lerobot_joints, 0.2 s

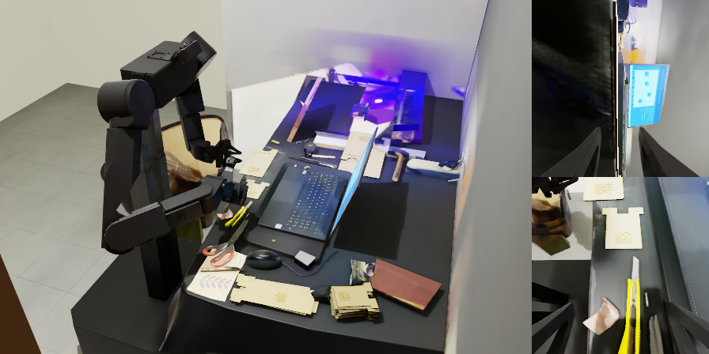R joints -12 34 42 -113 -41 42 53, 235 -34 96, -1 73 -69, 100 1 -1, 85. L joints -39 -37 -34 74 96 -68 45, 101 322 3, 100 5 1, -1 0 100, 34. Camera 803 -1221 1063, -29 77 -56, 93 35 0
{"right_j1.pos": -11.7, "right_j2.pos": 34.5, "right_j3.pos": 41.8, "right_j4.pos": -113.4, "right_j5.pos": -40.9, "right_j6.pos": 42.1, "right_j7.pos": 53.4, "right_grip.pos": 85, "left_j1.pos": -39.0, "left_j2.pos": -37.5, "left_j3.pos": -33.7, "left_j4.pos": 74.5, "left_j5.pos": 95.9, "left_j6.pos": -67.8, "left_j7.pos": 45.5, "left_grip.pos": 34}

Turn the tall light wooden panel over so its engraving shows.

{"right_j1.pos": -11.7, "right_j2.pos": 36.9, "right_j3.pos": 40.2, "right_j4.pos": -115.0, "right_j5.pos": -42.9, "right_j6.pos": 43.1, "right_j7.pos": 52.3, "right_grip.pos": 86, "left_j1.pos": -39.8, "left_j2.pos": -37.4, "left_j3.pos": -33.2, "left_j4.pos": 74.8, "left_j5.pos": 95.0, "left_j6.pos": -67.2, "left_j7.pos": 45.8, "left_grip.pos": 35}
